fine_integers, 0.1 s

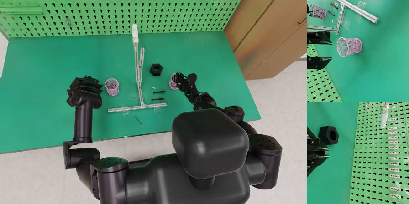R 650 -208 129, 94 23 -24, 24 -97 0, 10. L 574 318 205, 49 -37 -79, 75 65 16, 29. Camera 7 184 1154, 40 -17 -90, -15 -98 11
65041,-20808,12938,-23473,-2851,-18299,957,57425,31788,20458,10923,22309,-1666,2880

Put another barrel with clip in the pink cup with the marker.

65155,-20878,12927,-23473,-2844,-18290,2123,57436,31801,20478,10927,22298,-1673,2954
